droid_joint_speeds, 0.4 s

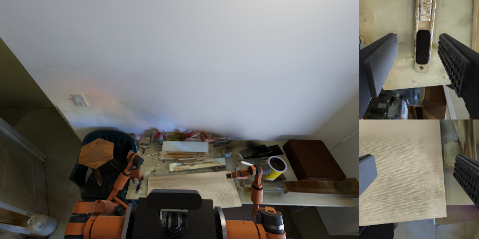R joints 121 -66 -84 -117 30 133 9, 372 -399 183, 25 1 -97, 1 -100 -1, 72. L joints -102 -90 119 -107 -12 127 -27, 359 314 55, -19 2 -98, -12 -99 0, 40. Camera -80 -14 1319, 66 1 -75, 3 -100 1

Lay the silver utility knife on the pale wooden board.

[0.00, 0.00, 0.00, 0.00, 0.00, 0.00, 0.00, 0.01, 0.16, 0.00, 0.06, 0.06, 0.13, -0.20, 0.13, 0.42]
